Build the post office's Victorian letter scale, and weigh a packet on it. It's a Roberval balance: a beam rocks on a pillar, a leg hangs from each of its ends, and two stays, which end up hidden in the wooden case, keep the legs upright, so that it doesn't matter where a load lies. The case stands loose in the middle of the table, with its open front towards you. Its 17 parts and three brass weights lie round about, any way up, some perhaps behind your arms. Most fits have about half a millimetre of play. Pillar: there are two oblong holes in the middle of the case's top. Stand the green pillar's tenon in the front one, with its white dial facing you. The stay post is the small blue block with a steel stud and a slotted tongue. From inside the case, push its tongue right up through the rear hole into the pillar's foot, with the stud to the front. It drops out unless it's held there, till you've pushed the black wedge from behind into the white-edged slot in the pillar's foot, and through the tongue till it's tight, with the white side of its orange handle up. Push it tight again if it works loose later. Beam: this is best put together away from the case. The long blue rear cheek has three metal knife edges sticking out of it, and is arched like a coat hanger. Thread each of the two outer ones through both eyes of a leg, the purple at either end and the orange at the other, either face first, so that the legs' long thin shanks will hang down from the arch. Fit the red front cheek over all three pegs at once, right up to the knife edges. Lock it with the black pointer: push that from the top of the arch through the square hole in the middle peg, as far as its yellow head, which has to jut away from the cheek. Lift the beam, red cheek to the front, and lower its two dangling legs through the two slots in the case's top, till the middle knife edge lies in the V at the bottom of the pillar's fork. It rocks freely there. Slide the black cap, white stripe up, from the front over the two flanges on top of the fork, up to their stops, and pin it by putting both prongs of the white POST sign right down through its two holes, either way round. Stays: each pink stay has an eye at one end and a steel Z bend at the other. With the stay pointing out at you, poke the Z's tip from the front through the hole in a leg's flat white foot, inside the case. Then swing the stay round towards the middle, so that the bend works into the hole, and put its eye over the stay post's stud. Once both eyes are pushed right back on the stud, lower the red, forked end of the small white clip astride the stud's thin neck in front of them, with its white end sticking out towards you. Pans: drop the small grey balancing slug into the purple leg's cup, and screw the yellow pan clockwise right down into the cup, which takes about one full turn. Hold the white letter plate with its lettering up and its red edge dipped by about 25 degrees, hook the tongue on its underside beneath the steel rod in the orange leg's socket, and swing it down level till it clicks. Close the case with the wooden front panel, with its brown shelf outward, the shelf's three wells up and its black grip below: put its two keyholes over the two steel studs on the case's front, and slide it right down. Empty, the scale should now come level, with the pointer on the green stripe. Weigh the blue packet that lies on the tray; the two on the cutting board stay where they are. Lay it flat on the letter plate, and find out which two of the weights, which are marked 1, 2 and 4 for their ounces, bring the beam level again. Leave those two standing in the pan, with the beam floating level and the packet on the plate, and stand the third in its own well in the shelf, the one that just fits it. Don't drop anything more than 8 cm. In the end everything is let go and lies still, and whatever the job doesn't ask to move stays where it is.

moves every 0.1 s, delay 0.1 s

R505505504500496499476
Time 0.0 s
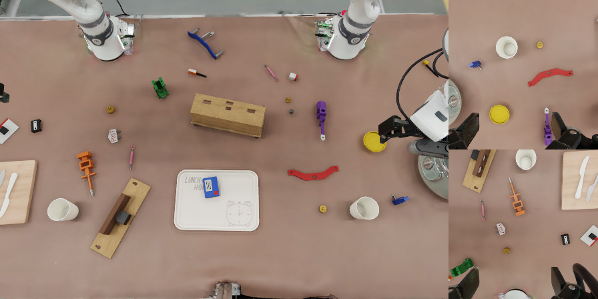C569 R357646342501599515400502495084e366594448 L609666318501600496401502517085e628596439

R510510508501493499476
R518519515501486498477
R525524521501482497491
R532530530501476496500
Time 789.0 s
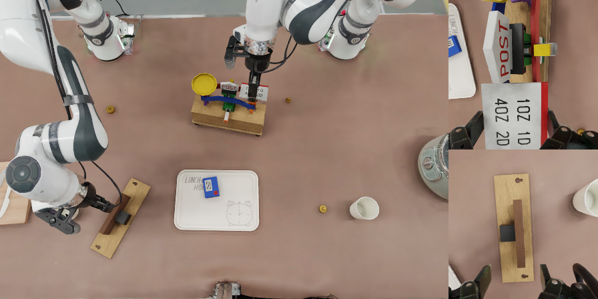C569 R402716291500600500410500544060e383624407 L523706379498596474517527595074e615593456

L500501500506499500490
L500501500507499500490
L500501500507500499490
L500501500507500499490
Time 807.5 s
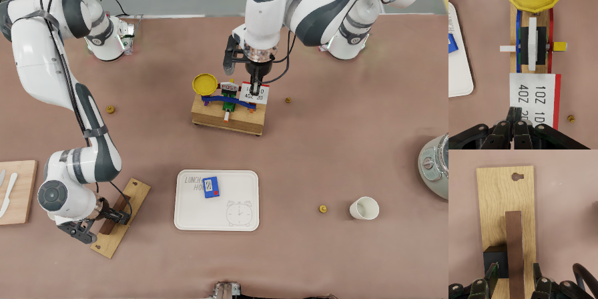C569 R400746286500600500409500542043e383639398 L523695374500599490516510598000e613594452

hold
hold
hold
hold
R500503500
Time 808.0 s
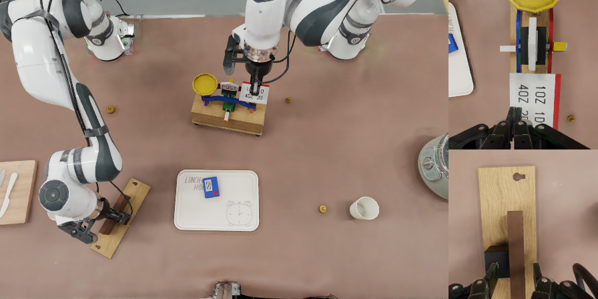C569 R400746286500600500409500542043e383639398 L523695374500599490516510598000e613594452

R500505500
R500507500
R499507500
R499505500
R500503500
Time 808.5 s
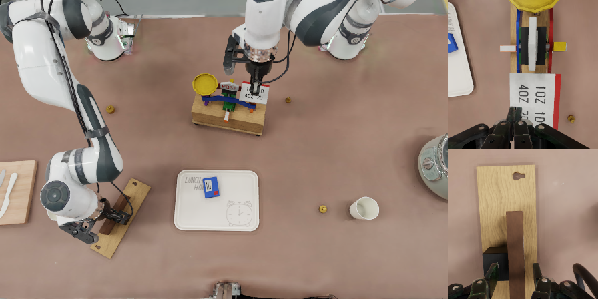C569 R400748286500600500409500542043e383640397 L523695374500599490516510598000e613594452

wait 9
R499499500
hold
hold
hold
hold
hold
R500500501500500500460
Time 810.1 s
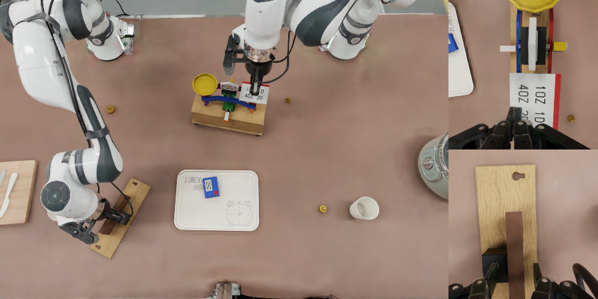C569 R400748285500600500409500542043e383640397 L523695374500599490516510598000e613594452

R500500501500500500460
R500500501500500500460
R500500501500500500472
R500500501500500500481
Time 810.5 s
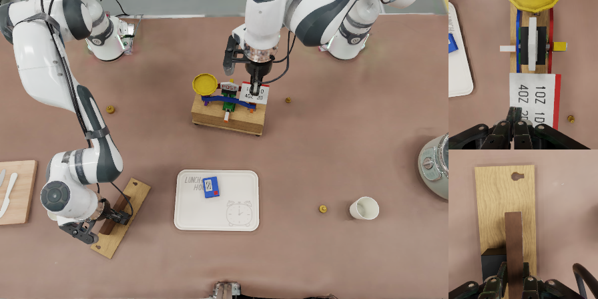C569 R400748285500600500409500542019e383640397 L523695374500599490516510598000e613594452

R500500501500500500481
R500500501500500500481
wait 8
R500490501 L498500498501496501540
R500481501 L496499496503492501540
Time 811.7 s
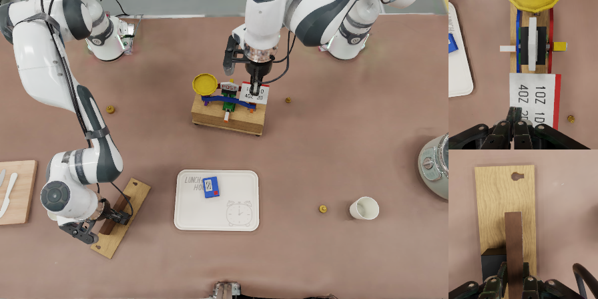C569 R400748285500600500409500542019e383640397 L523695374500599490516510598000e613594451

R500470502 L493498494505486502539
R500460502 L490497491507482502527
R502459515502497501490 L488497489509477502514
R503462528503495503490 L486497487511473503500
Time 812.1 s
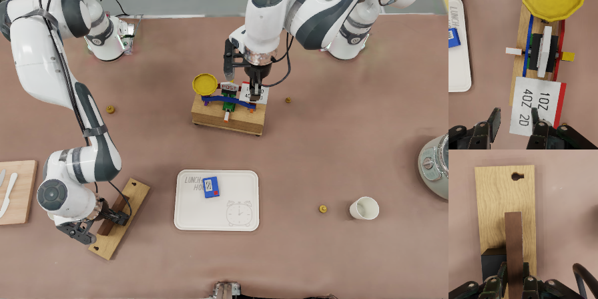C569 R400742285499600499409500542019e383637399 L521695372498600494498506600040e611595449

R506466548505490505490 L484499486512471503500
R508470564506487508490 L483500486513470503500
R510469579507483510490 L483502486513469503500
R511466588507481510490 L483502486513469503500
